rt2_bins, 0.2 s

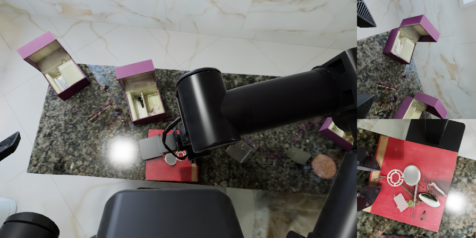R 250 -44 59, 0 0 -100, 96 30 0, 27. L 271 432 184, 75 -33 -58, -41 -91 -2, 103. Camera 143 -13 742, 29 2 -96, 7 -100 0

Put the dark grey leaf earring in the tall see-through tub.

0 125 129 120 128 129 128 188 128 128 128 128 128 128 0
